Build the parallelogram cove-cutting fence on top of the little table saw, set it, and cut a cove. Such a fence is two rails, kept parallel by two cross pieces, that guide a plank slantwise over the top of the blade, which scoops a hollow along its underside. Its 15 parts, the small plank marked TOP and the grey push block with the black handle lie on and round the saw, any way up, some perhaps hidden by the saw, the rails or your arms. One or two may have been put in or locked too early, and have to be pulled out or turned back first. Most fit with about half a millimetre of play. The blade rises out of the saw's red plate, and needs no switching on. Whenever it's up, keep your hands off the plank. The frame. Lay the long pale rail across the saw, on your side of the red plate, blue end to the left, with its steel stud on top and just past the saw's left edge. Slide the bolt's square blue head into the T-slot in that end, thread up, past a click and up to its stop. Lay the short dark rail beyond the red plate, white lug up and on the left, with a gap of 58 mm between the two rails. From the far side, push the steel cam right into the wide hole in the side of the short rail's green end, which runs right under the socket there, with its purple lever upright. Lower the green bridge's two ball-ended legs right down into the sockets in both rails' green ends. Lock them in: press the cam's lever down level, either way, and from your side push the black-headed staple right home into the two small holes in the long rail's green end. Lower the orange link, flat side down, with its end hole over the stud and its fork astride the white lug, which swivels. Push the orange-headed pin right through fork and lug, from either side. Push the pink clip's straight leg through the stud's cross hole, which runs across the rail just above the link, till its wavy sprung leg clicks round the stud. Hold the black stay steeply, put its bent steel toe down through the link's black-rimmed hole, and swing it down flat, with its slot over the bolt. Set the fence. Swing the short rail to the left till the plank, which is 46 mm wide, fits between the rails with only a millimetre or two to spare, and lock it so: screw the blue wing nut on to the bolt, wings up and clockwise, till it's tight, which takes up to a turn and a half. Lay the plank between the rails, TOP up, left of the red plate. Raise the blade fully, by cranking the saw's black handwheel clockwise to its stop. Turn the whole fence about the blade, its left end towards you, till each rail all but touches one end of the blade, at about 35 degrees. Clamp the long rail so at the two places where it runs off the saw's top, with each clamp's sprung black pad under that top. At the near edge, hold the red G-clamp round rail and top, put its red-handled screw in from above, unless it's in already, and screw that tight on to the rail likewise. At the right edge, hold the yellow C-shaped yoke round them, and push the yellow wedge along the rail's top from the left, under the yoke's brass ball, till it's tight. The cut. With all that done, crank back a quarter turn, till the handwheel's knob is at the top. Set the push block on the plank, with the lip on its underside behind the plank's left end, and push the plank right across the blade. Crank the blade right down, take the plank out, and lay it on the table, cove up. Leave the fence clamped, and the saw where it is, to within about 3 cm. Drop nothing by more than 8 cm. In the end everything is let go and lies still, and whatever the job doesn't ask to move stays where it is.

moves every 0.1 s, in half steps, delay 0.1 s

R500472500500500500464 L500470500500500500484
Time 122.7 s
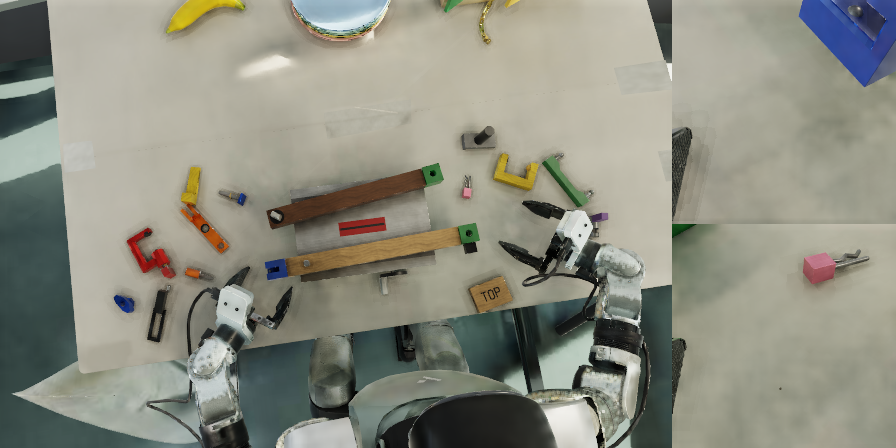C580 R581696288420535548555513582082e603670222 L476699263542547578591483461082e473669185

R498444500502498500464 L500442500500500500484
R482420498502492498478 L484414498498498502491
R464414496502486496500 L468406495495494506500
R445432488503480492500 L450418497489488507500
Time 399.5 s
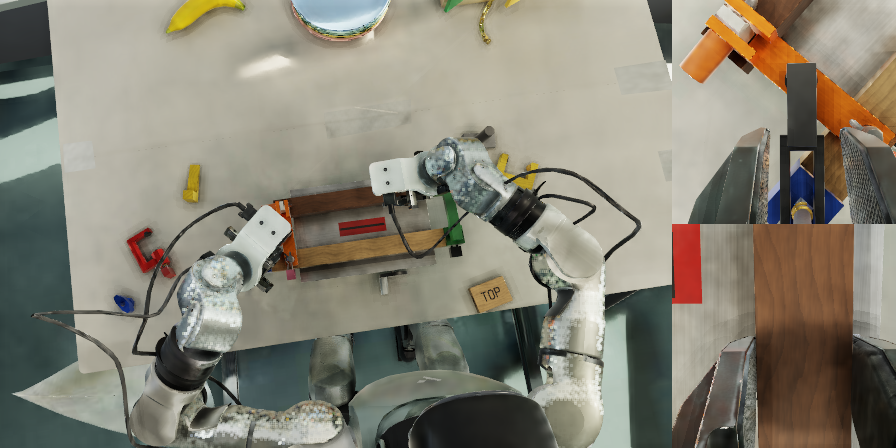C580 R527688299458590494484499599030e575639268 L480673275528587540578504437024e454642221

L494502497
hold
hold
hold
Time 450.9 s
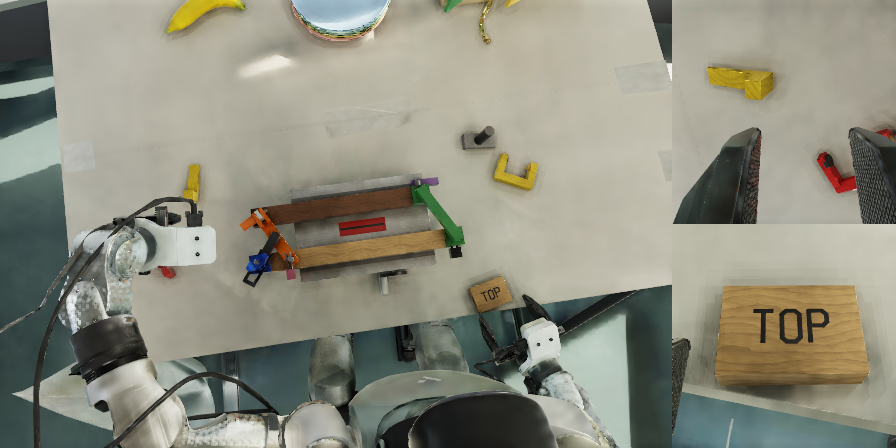C580 R576699252468549581593499537079e601646183 L446666277511595530503530405031e458619223

L509506475486472464500
L511508475486474462500
L511510475486476462500
L508508479490478467500
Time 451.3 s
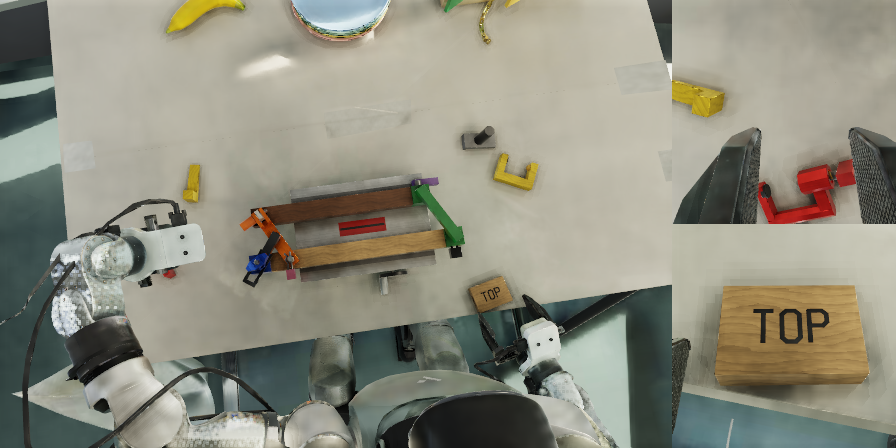C580 R576699252468549581593499537079e601646183 L447667272526594523523518404031e457620223

L508504483491482473500
L505502488496488483500
L501502488494488483500
L505506487494486481500
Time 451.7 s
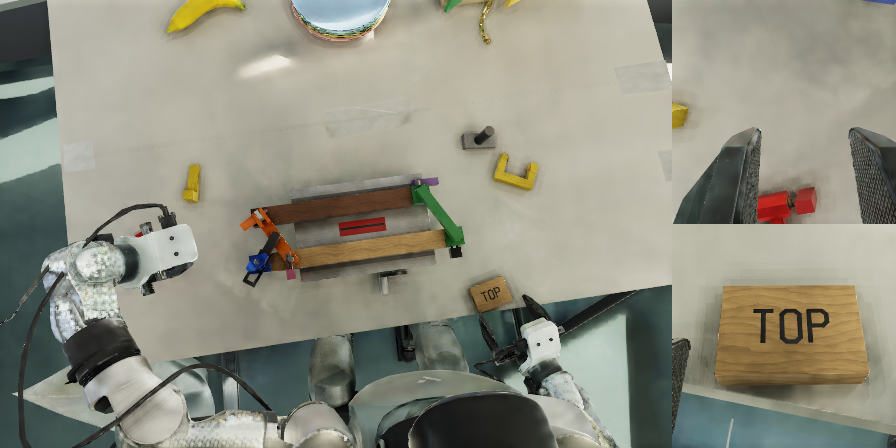C580 R576699252468549581593499537079e601646183 L449668270536591521532509406031e457621224

L504506484492484477500
L505504487494486479500
L501502490495490487500
L500500498499494494500
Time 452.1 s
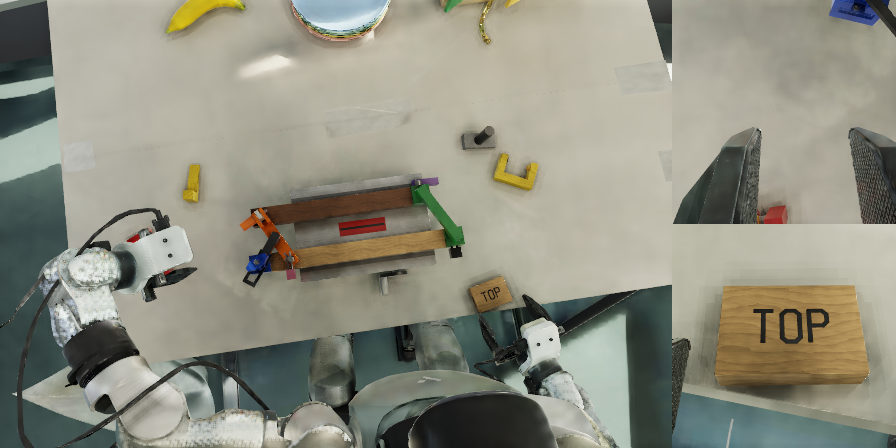C580 R576699252468549581593499537079e601646183 L450669268544587520539502408031e457622224

L496502498
L496502498
L496500496
L498502496
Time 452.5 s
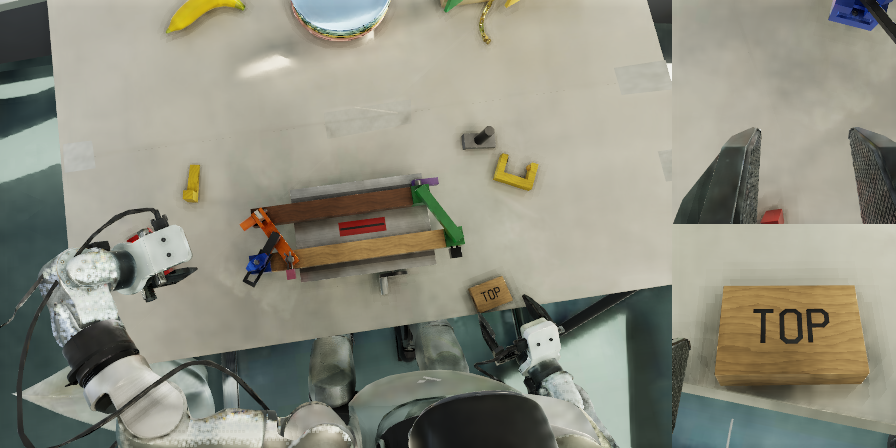C580 R576699252468549581593499537079e601646183 L450669268545587520540501408031e457623224

L498502498
hold
hold
hold
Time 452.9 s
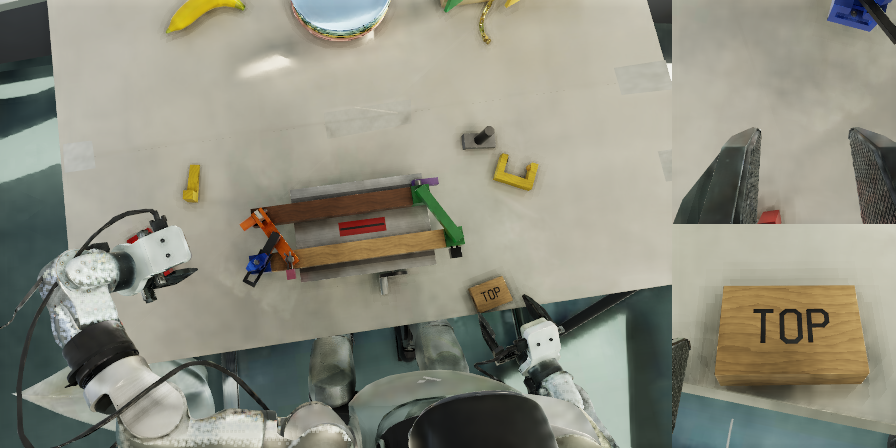C580 R576699252468549581593499537079e601646183 L450669268546587520540500409031e457623224

hold
R495508508
R492518517
R490524521
R492526515
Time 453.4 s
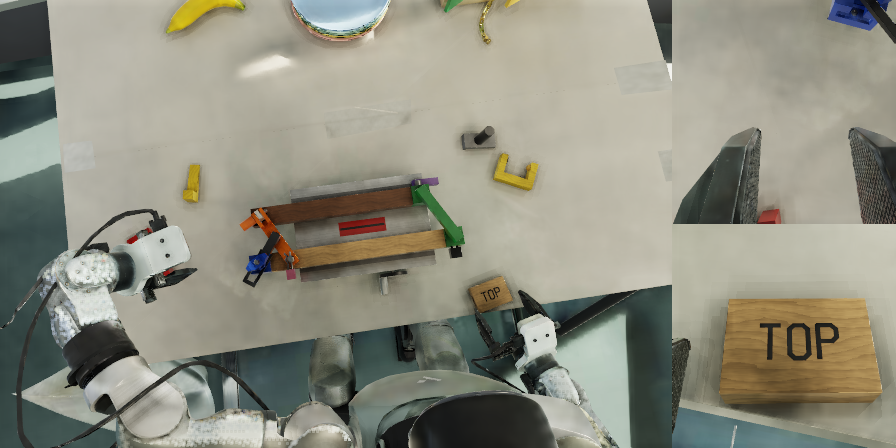C580 R574700255467548581593500538079e601648184 L450669268545587521541500409031e457623224

R495520510
R497516508
R497514510500498498500
R499512512
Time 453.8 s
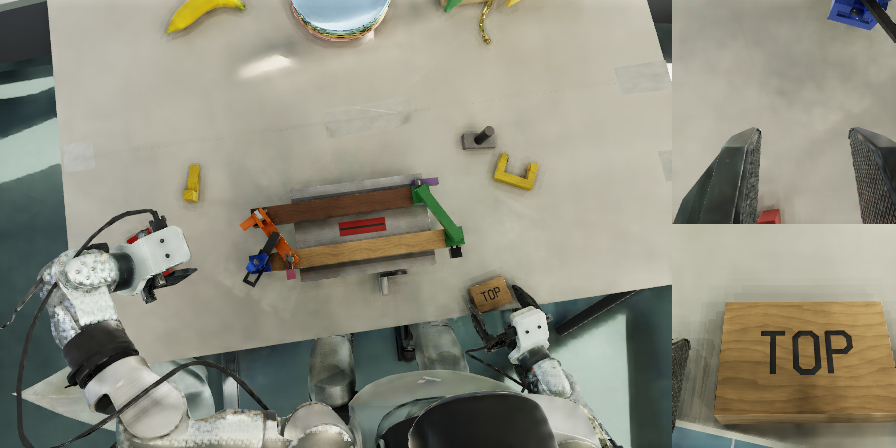C580 R573703257467548581593501538079e601653186 L450669268545587520541500409031e457623224

R499512512
R497512512
R497510510
R500508504
